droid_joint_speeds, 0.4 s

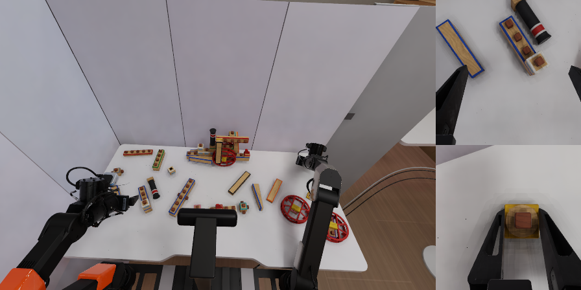R joints -19 138 -105 11 0 2, 563 -517 16, 65 -23 -72, -34 -94 -1, 30. L joints -1 60 -51 34 0 1, 225 327 175, 69 -1 -72, -3 -100 -1, 97. Camera -100 -13 808, 70 -1 -72, 3 -100 4

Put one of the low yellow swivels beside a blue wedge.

[0.21, -0.21, -0.10, 0.46, -0.16, 0.29, 1.00, 0.00, 0.00, 0.00, 0.00, 0.00, 0.00, 0.00]
